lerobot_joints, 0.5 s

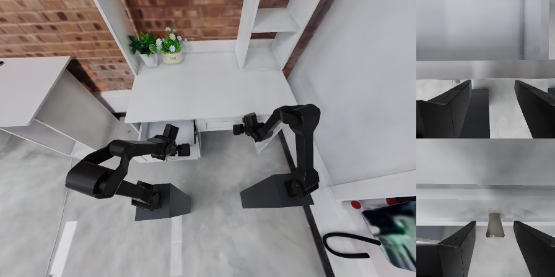R joints 21 132 45 37 15 16, 407 -203 -117, 67 -3 -75, -1 -100 3, 41. L joints -21 91 27 -9 -6 -18, 241 237 -47, 30 0 -95, -3 -100 -1, 46. Camera -50 78 666, 45 -4 -89, -8 -100 0
{"right_j1.pos": 21.1, "right_j2.pos": 132.4, "right_j3.pos": 45.2, "right_j4.pos": 36.7, "right_j5.pos": 15.1, "right_j6.pos": 15.5, "right_grip.pos": 47, "left_j1.pos": -20.9, "left_j2.pos": 90.7, "left_j3.pos": 26.7, "left_j4.pos": -9.4, "left_j5.pos": -6.0, "left_j6.pos": -18.3, "left_grip.pos": 54}

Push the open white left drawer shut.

{"right_j1.pos": 25.4, "right_j2.pos": 124.2, "right_j3.pos": 32.3, "right_j4.pos": 40.4, "right_j5.pos": 17.5, "right_j6.pos": 18.6, "right_grip.pos": 93, "left_j1.pos": -14.3, "left_j2.pos": 109.8, "left_j3.pos": 46.7, "left_j4.pos": -0.5, "left_j5.pos": -5.9, "left_j6.pos": -11.4, "left_grip.pos": 54}
